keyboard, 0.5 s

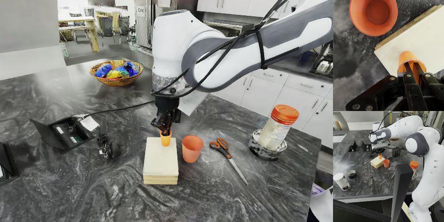R 14 368 398, 1 100 0, -55 1 -84, 9. Camera 496, 2 57 82, 100 -4 0

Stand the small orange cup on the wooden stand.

> f12 w2 z4
